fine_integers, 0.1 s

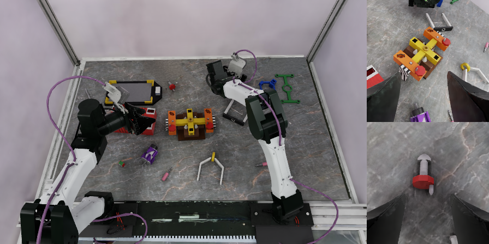R 562 -191 30, 67 -53 -51, -61 -79 2, 59. L 289 157 216, 60 -78 -18, -73 -62 28, 59. Camera -172 6 956, 50 3 -86, 1 -100 -3
56235,-19102,3021,23424,-7822,13246,5941,28880,15680,21628,18761,-6124,13578,5931

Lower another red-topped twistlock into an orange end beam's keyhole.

57561,-19404,3408,23326,-8038,13531,5964,28882,15679,21630,18769,-6147,13583,6020
